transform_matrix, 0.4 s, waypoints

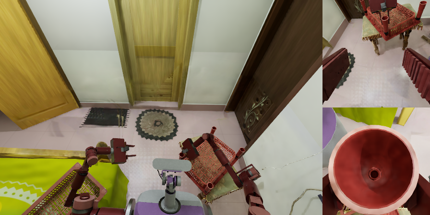R 533 -117 176, -20 55 -81, 93 37 2, 38. L 429 257 422, 35 -73 -58, -94 -29 -21, 62. Camera -83 31 1427, 69 4 -72, 7 -100 1
right matrix: -0.310 0.930 -0.199 0.533 0.751 0.368 0.549 -0.117 0.583 0.021 -0.812 0.176; gripper: 0.038
left matrix: 0.013 -0.935 0.354 0.429 -0.616 -0.287 -0.734 0.257 0.788 -0.209 -0.580 0.422; gripper: 0.062

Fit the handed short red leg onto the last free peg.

right matrix: -0.319 0.927 -0.197 0.533 0.745 0.374 0.552 -0.117 0.585 0.029 -0.810 0.173; gripper: 0.000
left matrix: 0.010 -0.934 0.356 0.428 -0.617 -0.286 -0.733 0.257 0.787 -0.212 -0.580 0.423
